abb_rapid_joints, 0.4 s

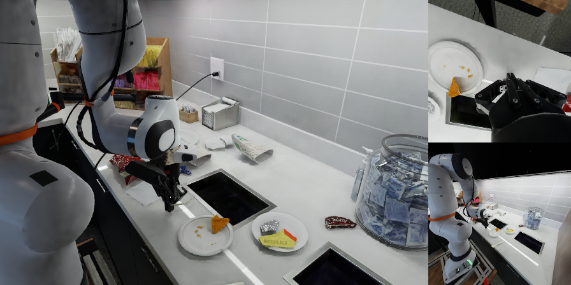R joints 28 8 6 -158 -4 165 17, 316 219 25, -2 -1 -100, -34 94 0, 9. Camera 57 -417 574, 50 75 -44, 83 -55 0
MoveAbsJ [27.9,8.1,5.8,-157.7,-4.0,165.5,17.0], vmax, fine, tool0;
g_MoveTo 8.6;

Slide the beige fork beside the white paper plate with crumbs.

MoveAbsJ [28.1,7.6,6.0,-159.6,-5.6,168.2,14.7], vmax, fine, tool0;
g_MoveTo 0.4;
